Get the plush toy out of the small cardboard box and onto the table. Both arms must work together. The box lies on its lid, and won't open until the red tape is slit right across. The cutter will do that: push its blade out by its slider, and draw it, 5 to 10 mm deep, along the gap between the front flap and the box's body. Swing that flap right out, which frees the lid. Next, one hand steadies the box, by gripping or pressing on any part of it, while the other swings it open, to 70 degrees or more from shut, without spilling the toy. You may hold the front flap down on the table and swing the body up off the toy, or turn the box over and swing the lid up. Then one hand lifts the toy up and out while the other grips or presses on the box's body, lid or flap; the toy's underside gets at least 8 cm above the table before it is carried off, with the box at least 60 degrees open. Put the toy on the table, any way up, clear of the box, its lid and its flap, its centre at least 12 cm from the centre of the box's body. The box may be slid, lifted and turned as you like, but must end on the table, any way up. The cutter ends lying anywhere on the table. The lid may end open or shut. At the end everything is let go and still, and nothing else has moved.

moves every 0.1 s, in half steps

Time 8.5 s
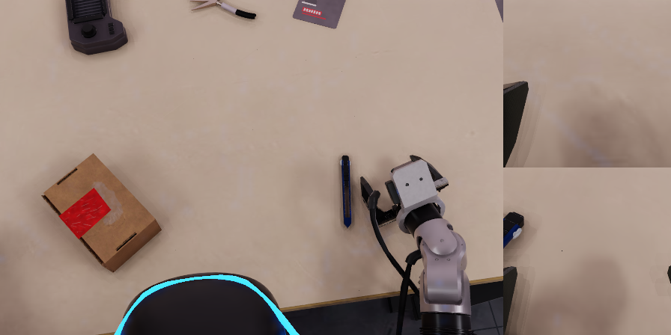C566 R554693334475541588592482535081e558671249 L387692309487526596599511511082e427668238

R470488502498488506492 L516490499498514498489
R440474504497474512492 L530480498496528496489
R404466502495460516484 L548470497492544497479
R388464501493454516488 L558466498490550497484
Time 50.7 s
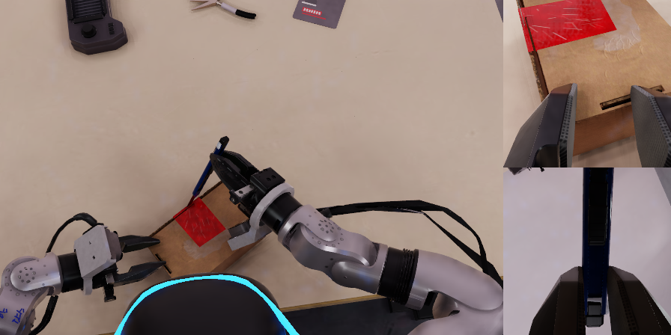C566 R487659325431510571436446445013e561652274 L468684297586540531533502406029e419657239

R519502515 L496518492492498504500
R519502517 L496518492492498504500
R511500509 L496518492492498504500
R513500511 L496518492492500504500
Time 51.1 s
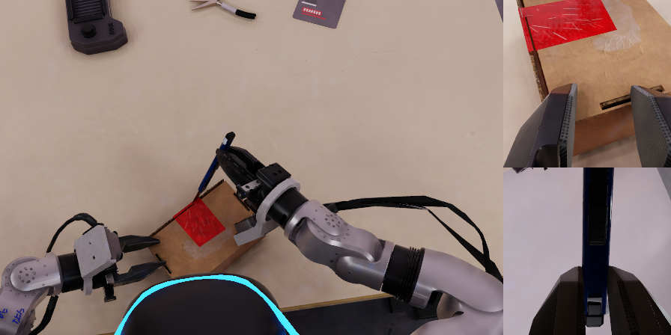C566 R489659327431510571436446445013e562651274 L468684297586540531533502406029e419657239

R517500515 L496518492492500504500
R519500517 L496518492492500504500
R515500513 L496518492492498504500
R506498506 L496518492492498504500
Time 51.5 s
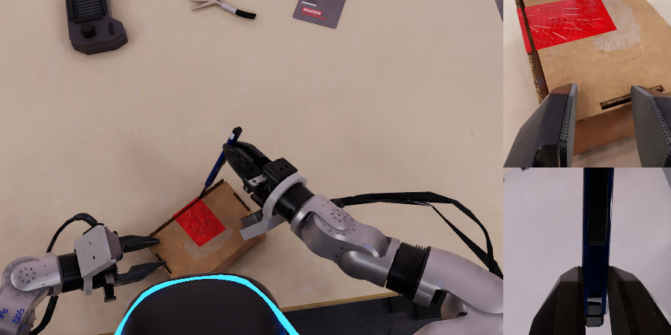C566 R491659328431510572435446446013e563650273 L468684297586540531533502406029e419657239

R504498502 L496516494492498504500
R504498502 L496516492492500504500
R504498502 L496516492492500504500
L496516492492500504500
L496516494494498504500
L496516494494498504500
L496516494494498504500
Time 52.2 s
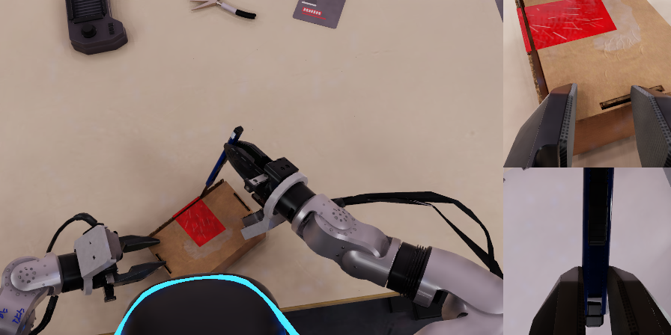C566 R492659329432510572435446446013e563650273 L468684297586540531533502406029e419657239

L496518492492500504500
L496516492492500504500
L496518492492500504500
L496516494494498504500
R492500506500500496490 L496516494494498504500
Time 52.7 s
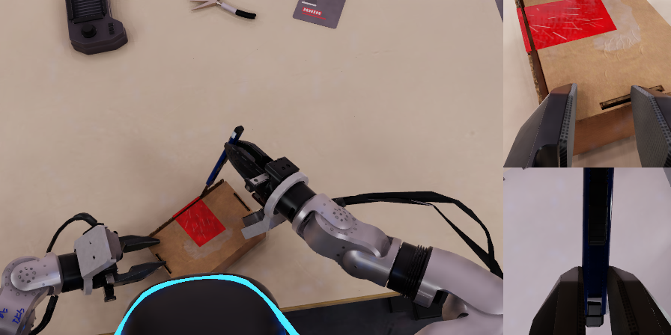C566 R492659329431510572435446446013e563650273 L468684297586540531533502406029e419657239

R485502511501500490490 L496516494494498504500
R479504517501500486490 L496516492492500504500
R479508517499500484490 L496516492492500504500
R475514520497500482490 L496518492492498504500
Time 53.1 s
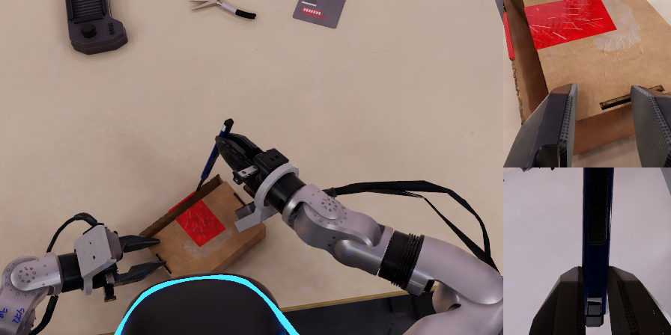C566 R489658331432513572433450445013e561650276 L468684297586540531533502406029e419657239

R471514522495500482490 L496518494494498504500
R467518524495500480490 L496516492494498504500
R469522524495502480490 L496516492492500504500
R469526524495500480490 L496516492492500504500
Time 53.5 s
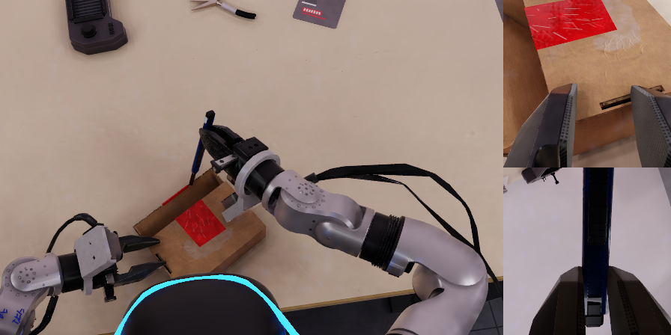C566 R482660335433522571428457446013e555649282 L468684297586540531533502406029e419657239

R471528524493500480490 L496518492492500504500
R475528522495500480490 L496516494494498502500
R479528517495500482490 L496516494494498504500
R483524513497500484490 L496516494494498504500
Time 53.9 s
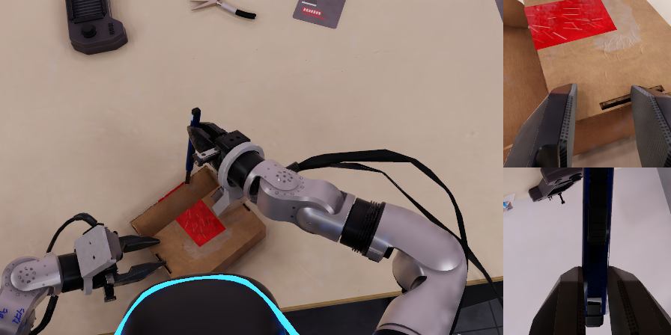C566 R478665338435531570424463446013e550648286 L468684297586540531533502406029e419657239

R489514509497500490490 L496516492492498504500
R490510507499500492490 L496516492492500504500
R490510507499500492490 L496516492492500504500
R486510507499500492490 L496518492492498504500
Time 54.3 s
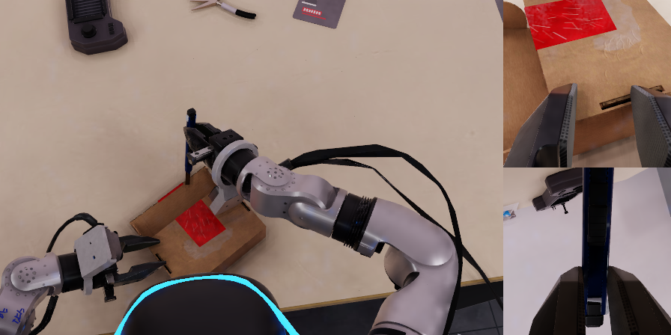C566 R476667339437535569423465447013e548648287 L468684297586540531533502406029e419657239

R488512507499500490490 L496516494494498502500
R488512507499498490490 L496516494494498502500
R492508506500498494490 L496516492492500504500
R494502504 L496516494492500504500
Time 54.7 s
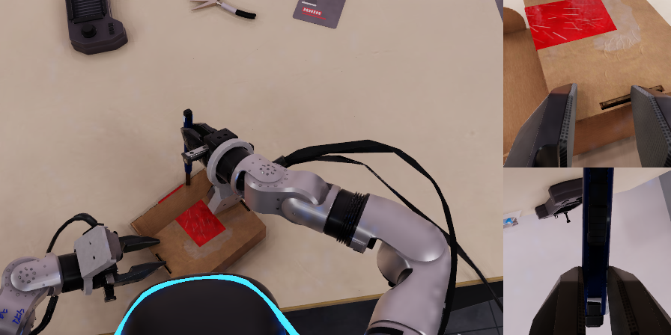C566 R475669340438538568422468447013e546648288 L468684297586540531533502406029e419657239

R496498502 L496518494492498504500
R494496500 L496518494494498504500
R494496500 L496516492494498502500
R494496500 L496516492492498503500
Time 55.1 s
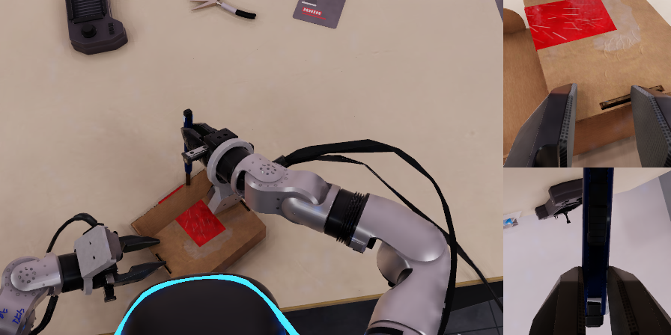C566 R475669340438538568422468447013e546648288 L468684297586540531533502406029e419657239

R494496500 L496516492492500504500
R496496500 L496516494492498504500
R498498502 L496518494492498504500
L496516494492498504500
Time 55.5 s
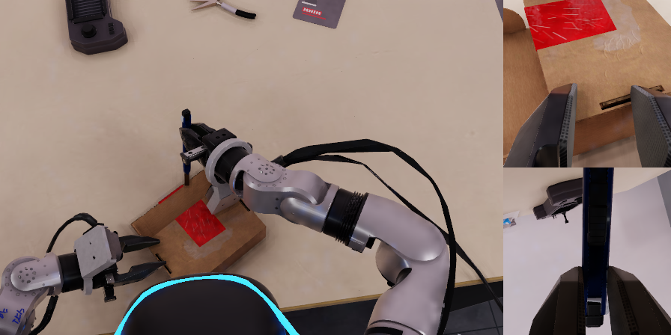C566 R475669340437538568422468446013e545647288 L468684297586540531533502406029e419657239

L496516492492500504500
L496516492492500504500
L496516492492498503500
L496516494494498502500
R500470500498502500490 L496516494494498504500
R502442500 L496516494492498504500
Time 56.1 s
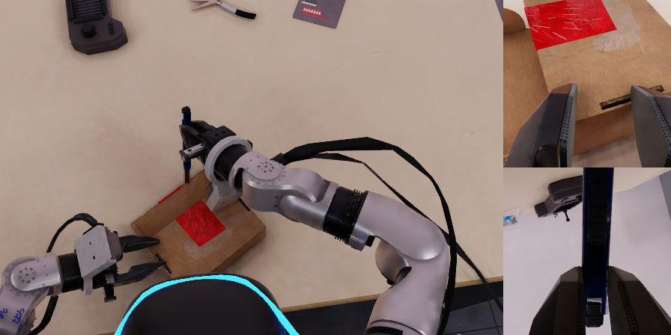C566 R475667340438538569421469447013e545646289 L468684297586540531533502406029e419656239

R510440497486506505490 L498492496492498504500
R516456497477508512490 L500466496492500504500
R524478496465512514490 L500446502492498503500
R528486496461514517490 L507430512496498496500
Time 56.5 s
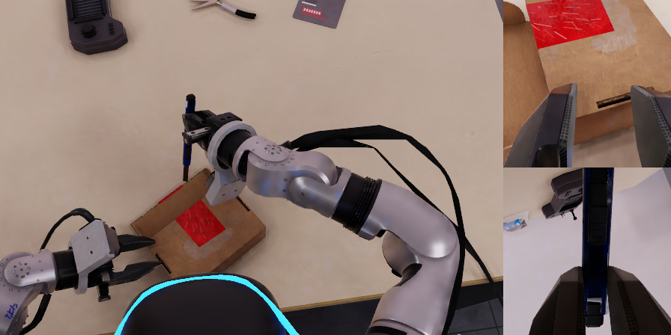C566 R477660340439543567421460454013e547642289 L467681296584546529534498406029e417653240

R540490493451516515490 L504438526490496497494
R550494491443520514490 L498454536480492497494
R561502482438518506490 L493476543466486498490
R571510475436518500490 L489494543454480499493
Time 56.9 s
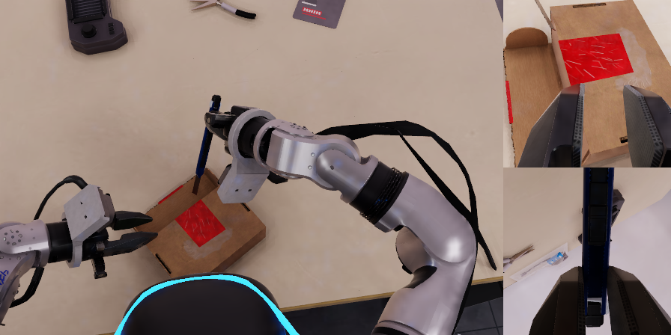C566 R487660338444562556419444481013e550638288 L467672304582549529539488409020e417649248

R584522467433514492490 L487506541448478501490
R592534462433514486490 L488514539446476503494
R599546456435514482490 L488520537444474506493
R605558453436514478490 L490522535446474505495
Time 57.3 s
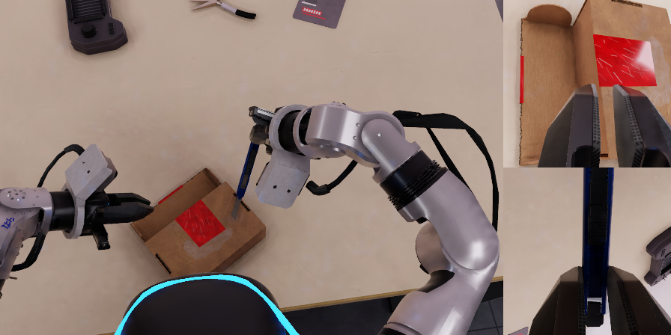C566 R503666333456583533414450509013e554634286 L465673311577559524552464423008e420646259

R615572451440514470490 L490526531448472509495
R621582450444514464490 L492530529449472511500
R625590450447516459490 L495536522451474515496
R625592452451516459490 L499542520453476519500
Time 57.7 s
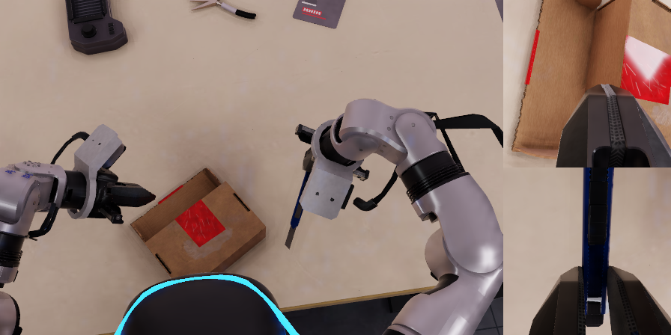C566 R523679325478597507407476529013e556635285 L465678316570570515564447445000e426644270

R611584457460516462490 L501546512459480523500
R596576460466514466490 L503546508465486524500
R560568472479510477490 L498528504481492517500
R537566484487506487490 L496512504493496510500
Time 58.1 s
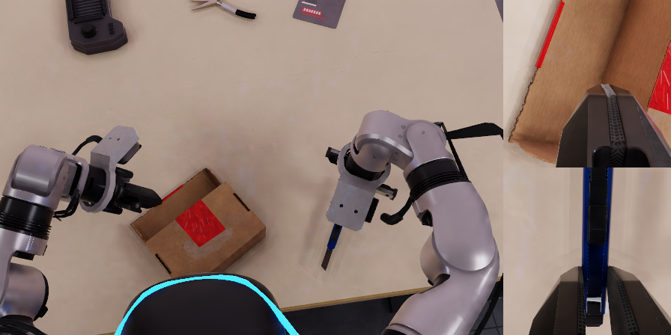C566 R536692320494599492408497538013e555639285 L466685316561579506574445460000e432644276

R520552493494504494490 L496498504
R514538495 L500494506
R514520495e498498502 L503494508
R512512493e502494500 L503492508
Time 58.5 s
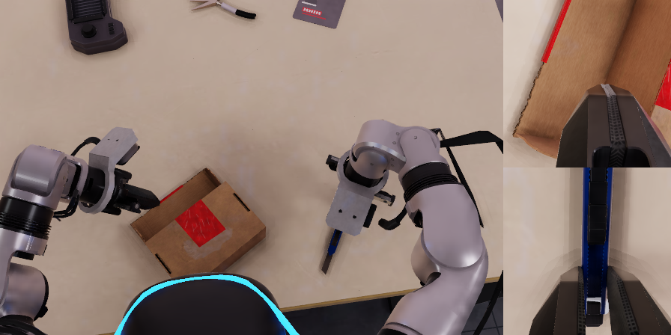C566 R537697320495599491408499539013e553641286 L465686316560580506575446462000e432644276

R512506493 L503492508e498486502
R508504494 L504490508
R508502496 L506490506
R508502496 L508492505
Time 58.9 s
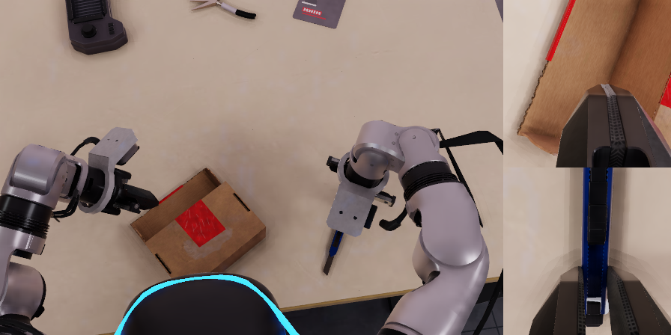C566 R537698320495599490408499538013e553640286 L465686316559581506576447462000e432643276

R508502496 L506490508
R508502496 L504490508
R508502496 L506490508
R508502496 L504490508
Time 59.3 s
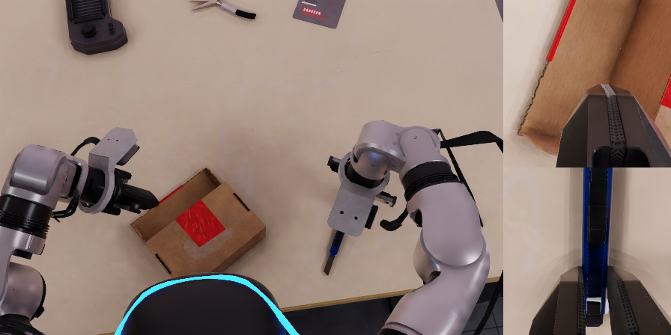C566 R538698320495599490408500539013e553640286 L465686316559581506576447462000e432643276

R504502498 L504490508
R502502498 L506490508
R502502498 L504488508
L504488508
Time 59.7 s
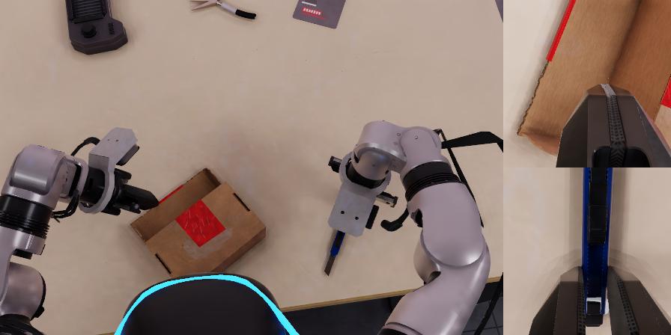C566 R538698320495599490408500539013e553640286 L465686316559580506576447462000e432643276

L504488508
L506488508
L504488508
L504492506
L504492506
L504492506
L504492506
L504492506
L504492504
L504492504
L504492506
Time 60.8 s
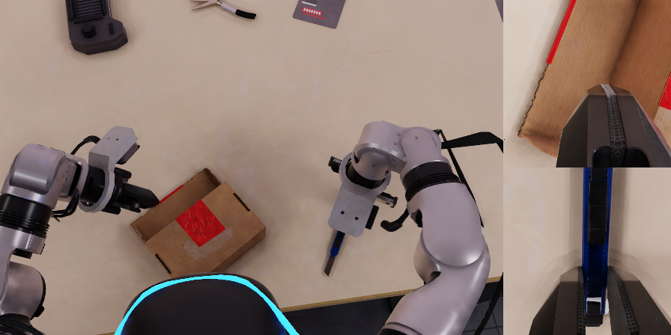C566 R538698319495599490408500539013e553640286 L465686317559580506576447461000e432642276

L504492504
L504492504
R502500500500500498517 L504492504
R502500500500500498517 L504492504
R500500500500500500514 L504492504
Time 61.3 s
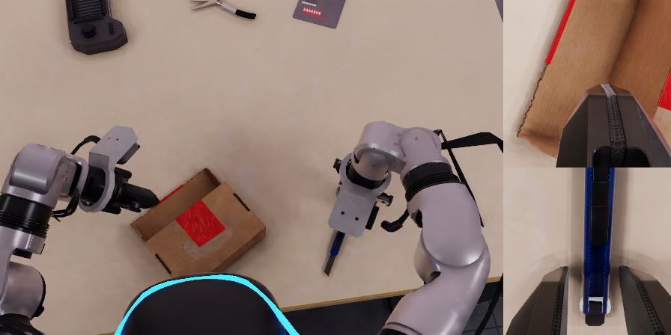C566 R538698319496599489408500540028e553640286 L465685317559580506576447461000e432642276

L504494504
L502496504
hold
hold
R496468502
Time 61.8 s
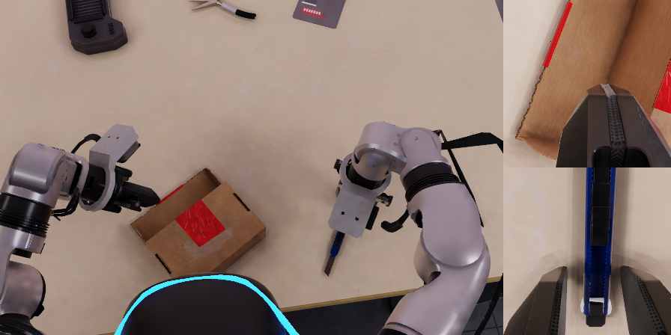C566 R539698319496599489408501540029e554640286 L466685317560580507575447460000e432642277

R492438503502500502500
R460432509503508514495
R429446511504516524495
R395456515500528528489
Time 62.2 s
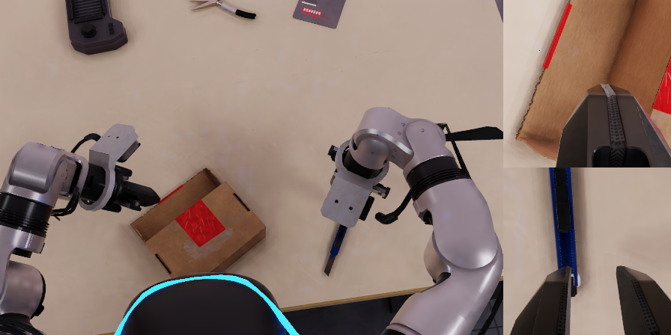C566 R532689320489599491411494546023e555636286 L466685317560580507575447460000e432642277

R377456518498536528492
R367454518494540524488
R367454514487542519492e452478529
R366454510483546515492e438474532
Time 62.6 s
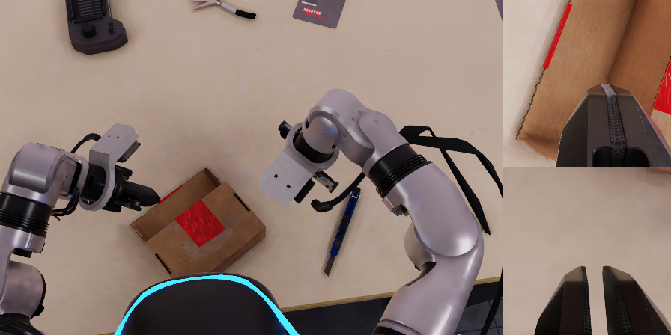C566 R510681324474596491425486565008e548634289 L466685317560580507575447460000e432642277

R372462504479550509500
R374476498474552506493
R372478498474554504500
R386486497478554501500
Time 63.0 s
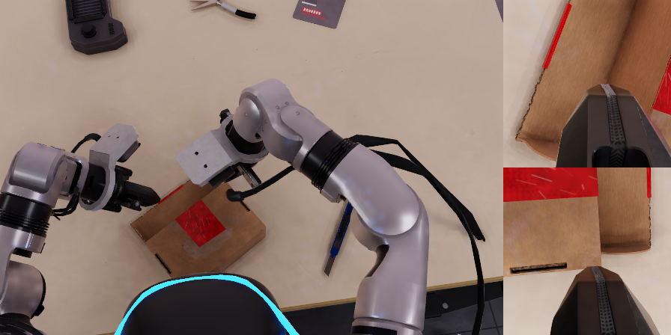C566 R487677322468594485446495584000e534632294 L466685317560580507575447460000e432642277

R400492498482552499500
R440494502490534501500
R472492506496518500500
R497490510502506502500
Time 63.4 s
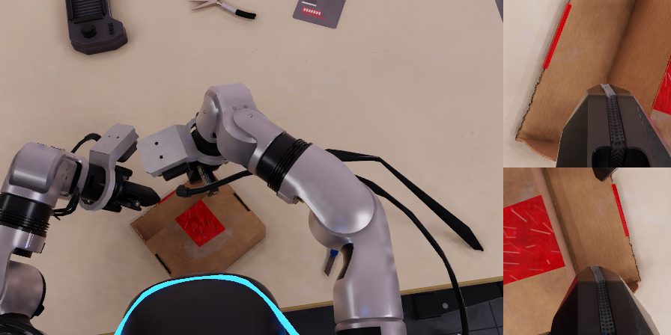C566 R478677322466593484462502593000e524632294 L466685317560580507575447460000e432642277

R494490504
R494490502
R494490502
R494490502
R494492502
R494490502
R494492502
R494492502
R494490502
R494490502
R494504502 L502526500
R494516502 L504552502
